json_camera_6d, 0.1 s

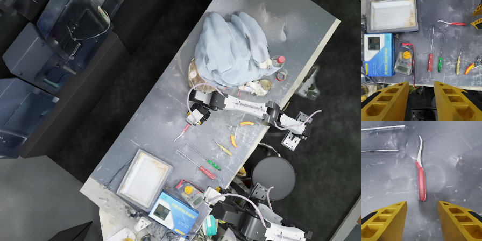R 71 -10 1296, -41 50 76, -75 -66 2, 42. L 144 316 1037, -39 -18 90, 52 -85 6, 35. Camera 1356, 0 -6 -100
{"right": {"position": [0.071, -0.010, 1.296], "rotation": [-0.513, 0.566, -0.645, -0.755, -0.656, 0.025], "gripper": 0.042}, "left": {"position": [0.144, 0.316, 1.037], "rotation": [-0.761, -0.492, -0.423, 0.519, -0.853, 0.058], "gripper": 0.035}}

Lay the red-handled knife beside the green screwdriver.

{"right": {"position": [0.060, 0.005, 1.325], "rotation": [-0.474, 0.572, -0.669, -0.785, -0.619, 0.028], "gripper": 0.041}, "left": {"position": [0.144, 0.314, 1.029], "rotation": [-0.746, -0.498, -0.442, 0.539, -0.842, 0.040], "gripper": 0.035}}
